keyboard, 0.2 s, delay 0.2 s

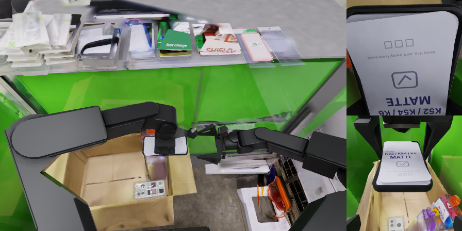R 117 653 314, -98 22 0, 0 1 100, 93. L -14 641 308, -6 100 -1, 1 -1 -100, 77. Camera 1140, 3 83 56, 100 -3 0

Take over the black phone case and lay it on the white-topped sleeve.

R> a10 f1 w2 z7 L> x11
